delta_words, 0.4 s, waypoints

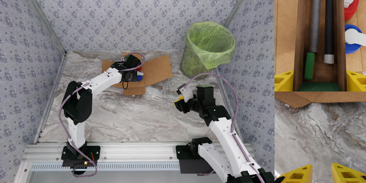R 217 704 350, -41 72 57, 82 1 57, 23. L -62 743 538, -1 84 55, 100 -1 3, 56. Camera 853, -1 87 50, 100 1 0

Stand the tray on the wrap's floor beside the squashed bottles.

R near 1 tipaway 0 open 1 L left 6 up 5 away 10 tipaway 1 ccw 2 tipleft 1 close 11
